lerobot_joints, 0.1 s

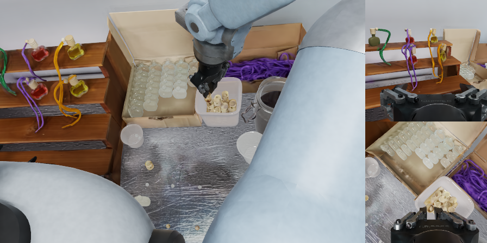R joints 60 68 -117 99 123 -31 5, 489 -91 142, 15 17 -98, 73 -68 -1, 16. L joints 117 -77 -63 -124 -29 -3 34, 299 322 187, 92 -28 -26, -28 -96 3, 104. Camera -24 -208 840, 52 20 -83, 11 -98 -17
{"right_j1.pos": 59.6, "right_j2.pos": 68.1, "right_j3.pos": -117.2, "right_j4.pos": 98.9, "right_j5.pos": 122.6, "right_j6.pos": -31.0, "right_j7.pos": 4.8, "right_grip.pos": 15, "left_j1.pos": 116.7, "left_j2.pos": -76.9, "left_j3.pos": -63.1, "left_j4.pos": -123.7, "left_j5.pos": -29.4, "left_j6.pos": -3.0, "left_j7.pos": 34.0, "left_grip.pos": 100}

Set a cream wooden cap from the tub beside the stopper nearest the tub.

{"right_j1.pos": 61.1, "right_j2.pos": 68.2, "right_j3.pos": -119.9, "right_j4.pos": 106.4, "right_j5.pos": 116.3, "right_j6.pos": -26.2, "right_j7.pos": 4.4, "right_grip.pos": 0, "left_j1.pos": 116.7, "left_j2.pos": -76.9, "left_j3.pos": -63.1, "left_j4.pos": -123.7, "left_j5.pos": -29.4, "left_j6.pos": -3.0, "left_j7.pos": 34.0, "left_grip.pos": 100}
